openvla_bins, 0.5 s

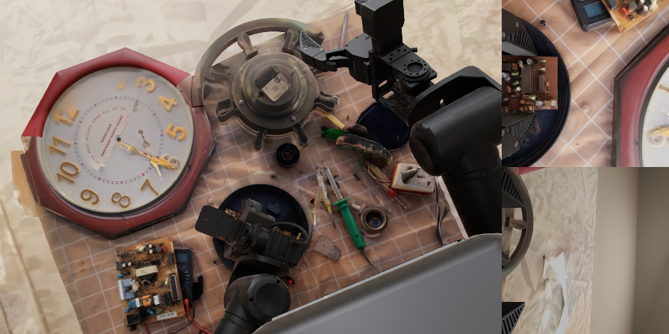R 133 -268 794, -42 -61 67, 86 -51 7, 108. L -29 135 966, -22 10 97, 38 -91 18, 72. Camera 992, 0 -19 -98

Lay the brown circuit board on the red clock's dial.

148 116 162 109 135 152 198 117 116 91 127 128 128 138
